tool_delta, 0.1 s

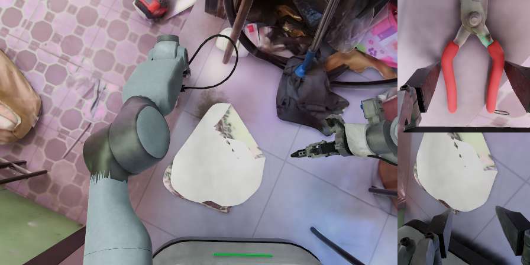R 298 850 8, -54 82 -16, 83 56 8, 49. L -69 1045 287, -1 99 14, -100 0 -5, 67. Camera 1113, 2 100 8, 100 -2 0

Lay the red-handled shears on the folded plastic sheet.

R500500500500500500501 L500501500500500500459
